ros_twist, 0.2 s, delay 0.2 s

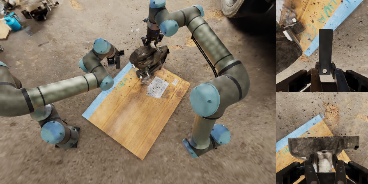R 535 -87 327, 0 0 -100, 36 -93 0, 48. L 515 142 252, 48 -12 -87, -4 99 -16, 31. Camera -142 3 1117, 41 -1 -91, 1 -100 1

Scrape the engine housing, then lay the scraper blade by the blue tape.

right_twist: {linear: {x: -0.018, y: -0.008, z: 0.000}, angular: {x: 0.00, y: 0.00, z: 0.00}}
right_gripper: {position: 0.012}
left_twist: {linear: {x: 0.004, y: -0.003, z: -0.008}, angular: {x: 0.02, y: 0.02, z: -0.02}}
left_gripper: {position: 0.000}
